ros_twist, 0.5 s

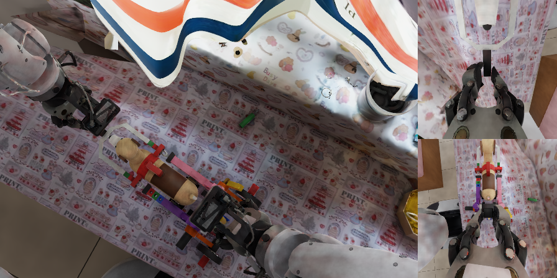R 263 70 187, 10 72 -68, 99 -15 -1, 22. L 311 398 101, -5 -32 -95, -99 16 0, 16. Camera 202 52 1030, 20 11 -97, 46 -89 0

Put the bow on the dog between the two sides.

right_twist: {linear: {x: 0.000, y: 0.000, z: 0.000}, angular: {x: 0.00, y: 0.00, z: 0.00}}
right_gripper: {position: 0.000}
left_twist: {linear: {x: -0.003, y: -0.019, z: -0.001}, angular: {x: 0.00, y: 0.00, z: 0.00}}
left_gripper: {position: 0.000}
